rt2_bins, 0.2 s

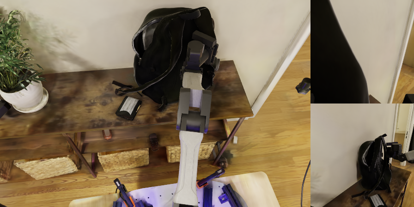R 666 -287 212, 67 -74 -8, -74 -67 6, 38. Camera -70 93 999, 54 -9 -84, -16 -99 1

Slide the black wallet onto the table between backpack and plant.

0 128 128 130 128 127 128 118
